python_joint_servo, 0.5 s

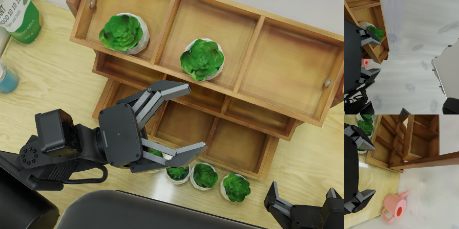R joints 57 -8 -3 -141 -6 29 5, 256 -224 146, 79 14 -59, 15 -99 -3, 107. L joints 39 12 -8 -151 12 13 -42, 268 15 426, 49 -85 18, -87 -49 3, 74. Camera 154 16 906, 22 6 -97, 26 -97 0
right.servo_j([0.990, -0.148, -0.052, -2.461, -0.113, 0.505, 0.085])
right.gripper.move(0.107)
left.servo_j([0.680, 0.212, -0.143, -2.643, 0.214, 0.232, -0.739])
left.gripper.move(0.074)

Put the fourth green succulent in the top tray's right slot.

left.servo_j([0.880, 0.351, -0.108, -2.292, -0.047, 0.160, -0.513])
left.gripper.move(0.075)
